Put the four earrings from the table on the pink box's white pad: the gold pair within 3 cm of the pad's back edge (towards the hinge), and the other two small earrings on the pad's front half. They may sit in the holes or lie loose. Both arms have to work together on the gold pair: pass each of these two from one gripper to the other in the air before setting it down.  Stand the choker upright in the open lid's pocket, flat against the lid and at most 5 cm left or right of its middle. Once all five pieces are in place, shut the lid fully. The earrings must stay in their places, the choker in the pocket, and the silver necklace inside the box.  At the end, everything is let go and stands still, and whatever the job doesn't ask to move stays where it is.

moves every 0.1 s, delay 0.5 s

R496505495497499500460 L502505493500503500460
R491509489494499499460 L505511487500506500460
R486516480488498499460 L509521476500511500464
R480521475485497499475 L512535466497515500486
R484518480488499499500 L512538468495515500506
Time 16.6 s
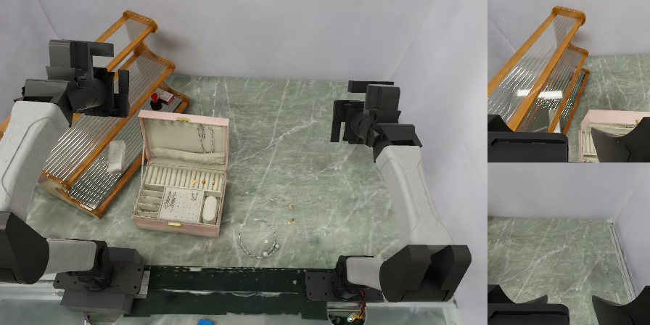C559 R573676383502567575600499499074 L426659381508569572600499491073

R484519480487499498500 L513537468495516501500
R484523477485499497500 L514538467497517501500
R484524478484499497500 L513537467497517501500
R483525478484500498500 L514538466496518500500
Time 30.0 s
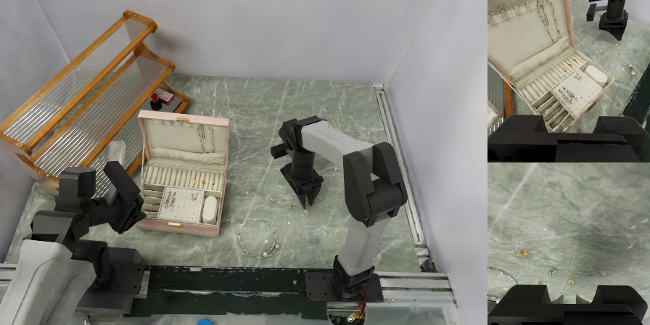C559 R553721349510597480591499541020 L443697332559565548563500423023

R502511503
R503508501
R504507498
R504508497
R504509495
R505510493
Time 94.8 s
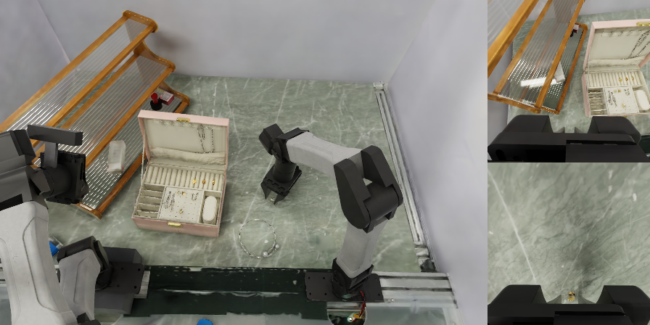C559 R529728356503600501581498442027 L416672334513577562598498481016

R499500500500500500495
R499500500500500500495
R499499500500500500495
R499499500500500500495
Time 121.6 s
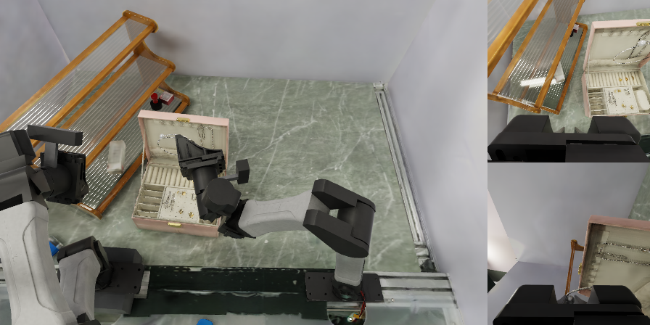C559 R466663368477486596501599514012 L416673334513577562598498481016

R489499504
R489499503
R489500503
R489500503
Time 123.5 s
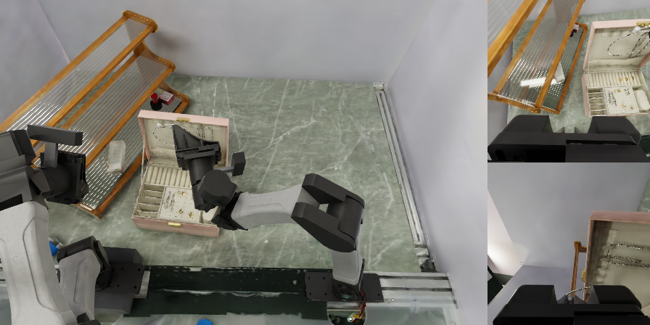C559 R464662375479478595491598520012 L416673334513577562598498481016

R505531503489500497500
R506531506485500498500
R509523507484501502500
R513509506486502507500
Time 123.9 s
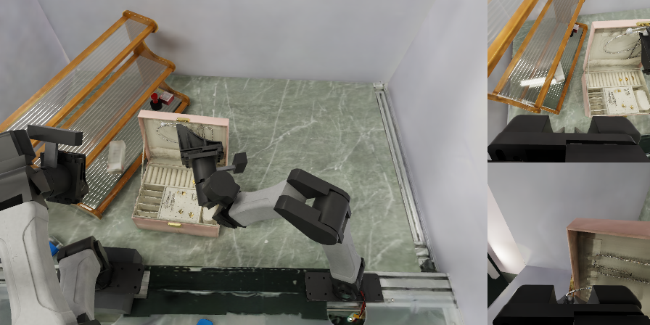C559 R465669377478477595492597522012 L416673334513577562598498481016

R514493504491502510500
R511493502492502509500
R508496502492502507500
R506498502492501505500
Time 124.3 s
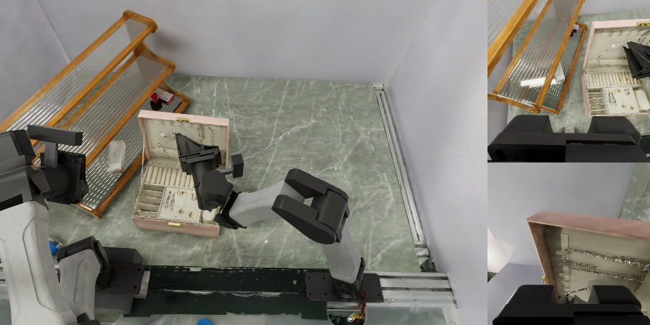C559 R463683379475496597502600505012 L416673334513577562598498481016

R505497500495501504500
R504499499495500503500
R503502500494500502500
R503502499495500501500
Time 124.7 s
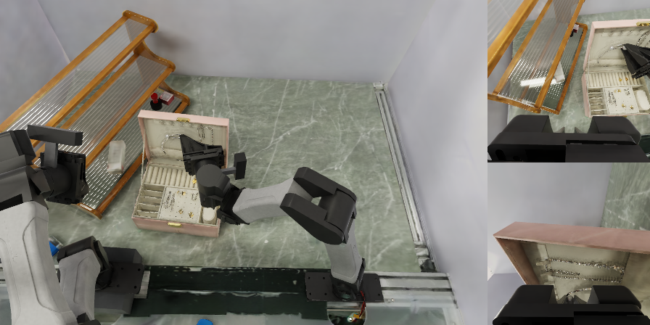C559 R465684381477504597496600495012 L416673334513577562598498481016

R502501498497499501500
R502501497
R502501498
R502501497
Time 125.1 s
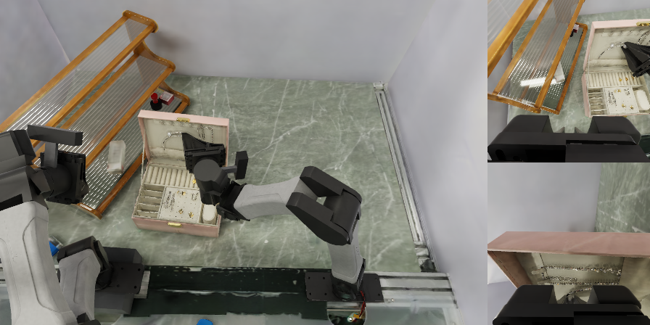C559 R466684382478510597493599489012 L416673334513577562598498481016

R502501497
R502501498
R502501498
R502501498
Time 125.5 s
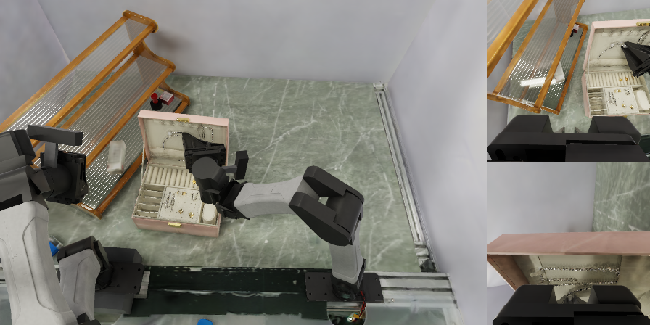C559 R466684382478511597491599487012 L416673334513577562598498481016

R502501498
R502502498
R502502498
R502502498
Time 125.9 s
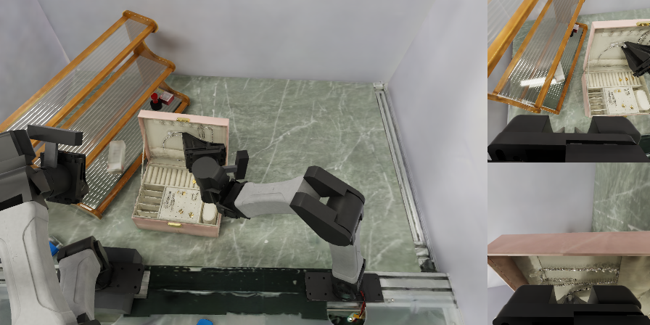C559 R466684383478511597491599486012 L416673334513577562598498481016

R501502499
hold
hold
hold
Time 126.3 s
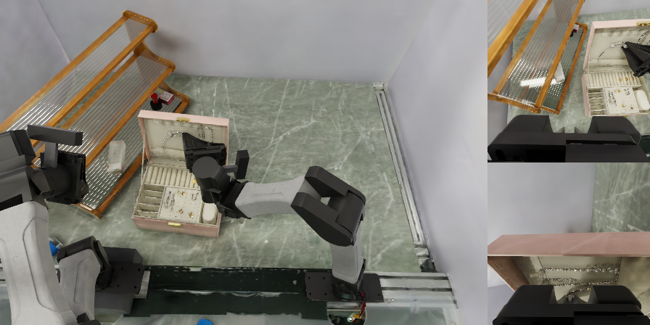C559 R466684382477512597492599486012 L416673334513577562598498481016

R501501500500501499514
R501501500500501499514
R500500501500501500508
R499497501
R499497501
R499497501
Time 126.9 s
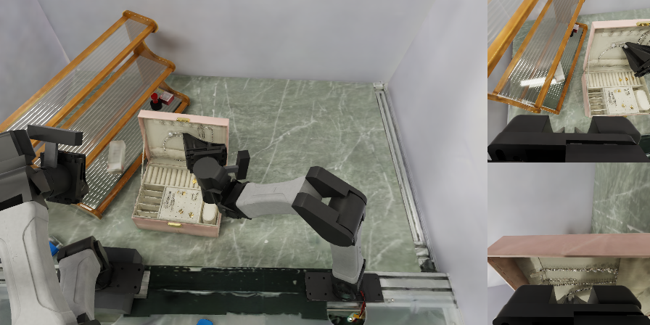C559 R467684382477512597492599486017 L416673334513577562598498481016

R499497501
R499495492
R498493484
R500490475502499500534
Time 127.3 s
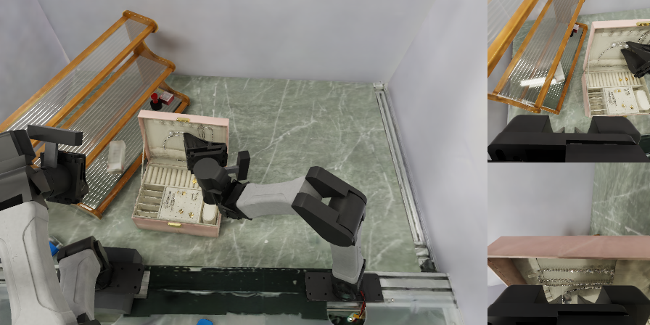C559 R467685382477512597493599486024 L416673334513577562598498481016

R503487468503497499534
R513485472508494494520
R521482479512492490500
R524485483515490485500
R522488482515487481500
R521491482516486479500
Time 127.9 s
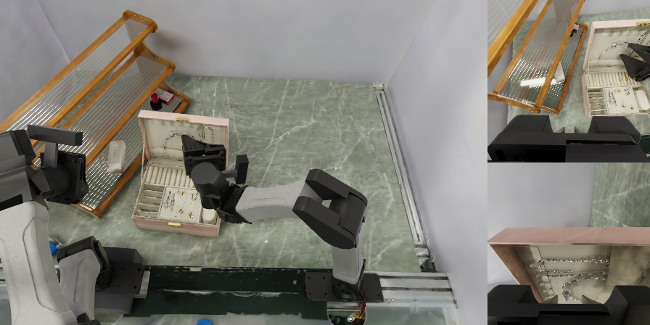C559 R466685376476512596495599486060 L416673334513577562598498481016

R521490483517485479500
R520489482517484480500
R520489481517484480500
R519488479518483481500
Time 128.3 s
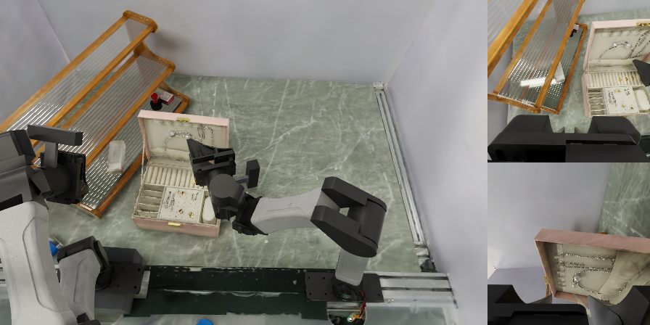C559 R473679369468502595504600499059 L416673334513577562598498481016

R519488478518483481500
R518491478518483480500
R518493479518483480500
R517494481518482481500
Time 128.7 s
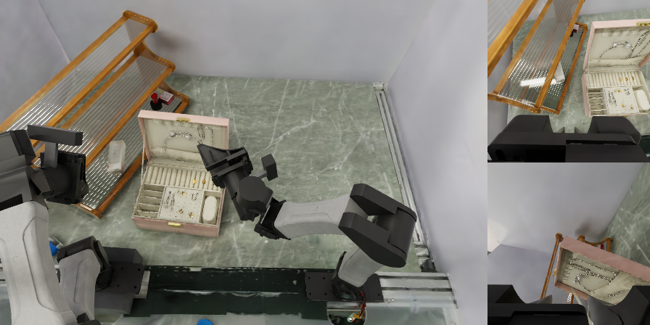C559 R482675365456496590522596515059 L416673334513577562598498481016

R516495482518482481500
R514497485518482482500
R512498487518481482500
R510502492518481481500
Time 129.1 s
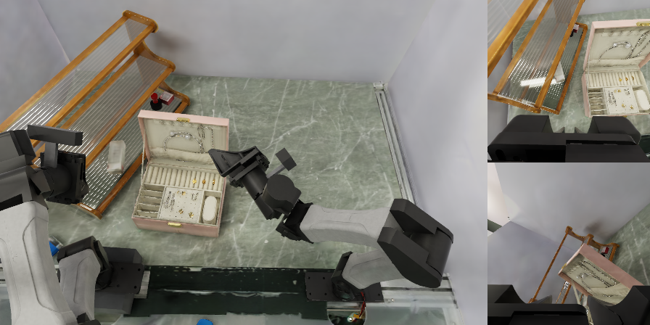C559 R490670360443491582535587534059 L416673334513577562598498481016

R507502495518480481500
R503499502519480483500
R500492509521479484500
R495493520521479485500
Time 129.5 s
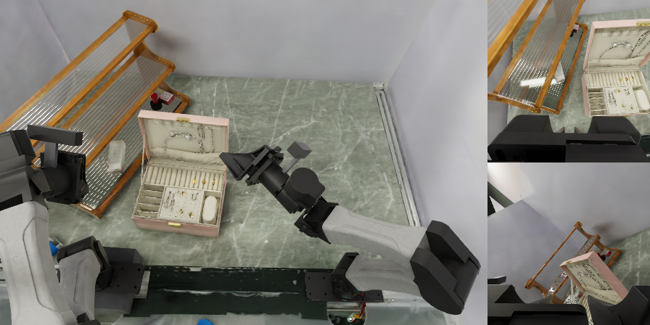C559 R497668358431491572544573552059 L416673334513577562598498481016

R492500527520479484500
R491502517515483488500
R491501519515484489500
R492499522515485490500
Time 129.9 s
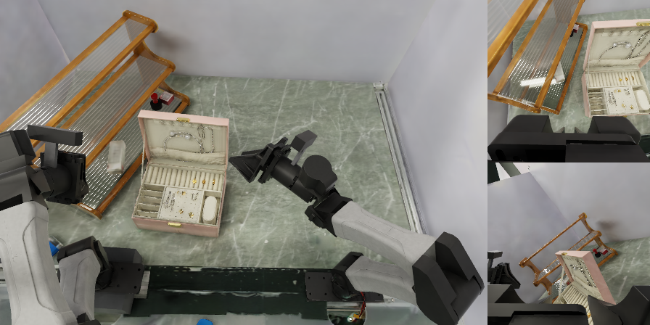C559 R501671361420497560548556567059 L416673334513577562598498481016

R494499526514487491500
R490500520512489493500
R486498515510491495500
R485497514509493496500
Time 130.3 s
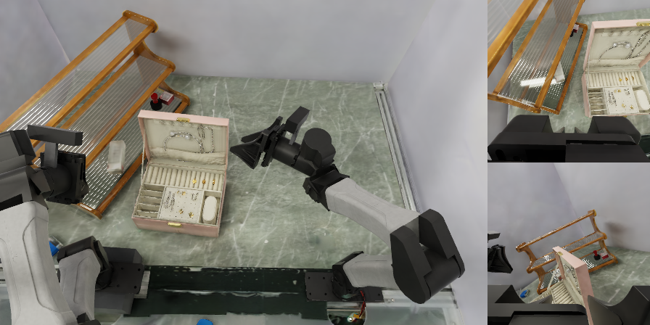C559 R500673371411503546543539581059 L416673334513577562598498481016

R486496513507494497500
R489496510506496498500
R489495507504497499500
R488495504503497500500
